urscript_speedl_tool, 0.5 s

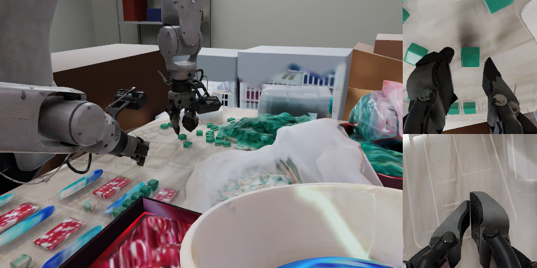R -137 318 736, 36 57 74, 90 -1 -43, 0. L -56 322 923, 0 100 1, -81 1 -59, 26. Camera 352, 0 34 94, 100 1 0

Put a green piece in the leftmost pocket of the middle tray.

speedl(in_tool([-0.002, -0.003, 0.003, 0.00, 0.00, 0.00]), a=5) # right
rq_move(255) # right
speedl(in_tool([-0.001, 0.002, 0.022, 0.00, 0.00, 0.00]), a=5) # left
rq_move(201) # left
